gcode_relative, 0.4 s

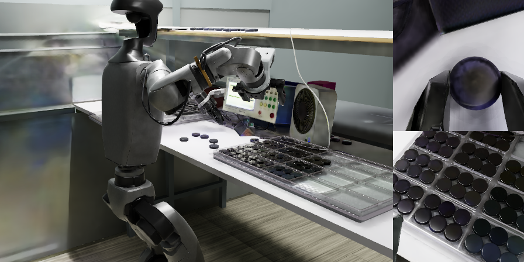R 162 -352 208, 70 37 -61, 46 -89 -2, 82. L 405 112 34, 45 -50 -74, -72 -69 3, 29. Camera -549 -1061 390, 56 79 -25, 81 -58 0

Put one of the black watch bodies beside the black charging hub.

T2 G91 G1 X0.7 Y-0.8 Z-18.1 A0.0 B0.0 C0.0 S17.7
